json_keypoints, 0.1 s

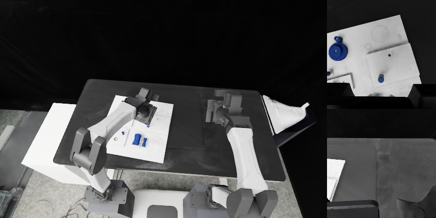R 332 -251 207, 72 1 -69, 1 -100 0, 72. L 340 95 105, 40 -16 -90, -39 -92 -1, 36. Camera -118 -5 913, 56 1 -83, 5 -100 3
{"right": {"points": [245.3, -251.4, 289.8, 331.5, -204.5, 206.8, 332.0, -296.5, 206.4]}, "left": {"points": [292.3, 113.8, 213.0, 328.8, 68.7, 104.3, 350.8, 120.7, 104.7]}}

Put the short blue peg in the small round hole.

{"right": {"points": [245.4, -251.3, 289.8, 331.6, -204.4, 206.8, 332.0, -296.4, 206.2]}, "left": {"points": [295.5, 116.8, 201.9, 330.3, 70.6, 93.1, 353.2, 121.8, 93.2]}}
